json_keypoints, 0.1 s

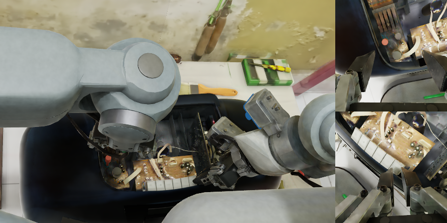R 237 -13 205, 10 39 -92, 70 -68 -21, 12. L 275 134 249, 15 -4 -99, -21 -98 0, 62. Camera 1 201 893, 47 -21 -85, -11 -98 18
{"right": {"points": [225.1, -59.8, 315.2, 226.1, -2.6, 208.5, 248.4, -24.1, 201.9]}, "left": {"points": [256.4, 138.6, 367.2, 265.8, 94.2, 248.8, 283.4, 174.5, 248.6]}}

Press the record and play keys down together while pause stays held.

{"right": {"points": [232.6, -74.2, 339.3, 221.7, -3.8, 236.9, 269.9, -49.9, 222.8]}, "left": {"points": [264.0, 163.7, 373.6, 277.2, 101.0, 256.8, 301.0, 214.1, 256.0]}}
